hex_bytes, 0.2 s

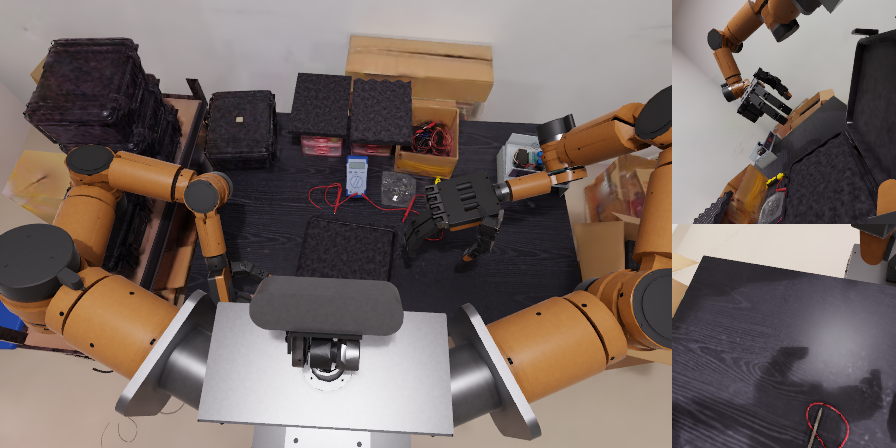R 279 952 380, 15 91 -39, 83 -33 -45, 116, tips -94 -58 161, -152 -180 144, -127 -201 143, -37 -90 43, -19 -109 36. L -158 984 261, 90 34 25, 25 6 -97, 83, tips -96 67 155, -126 153 152, -102 173 151, -37 91 41, -19 109 34. Camera 1194, -1 91 43, 100 1 0

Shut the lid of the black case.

80080080080080080029180182D81A7897927AC7867877A78008008008008008008767F1864800800800744800800800800800800800800800800800800800800800
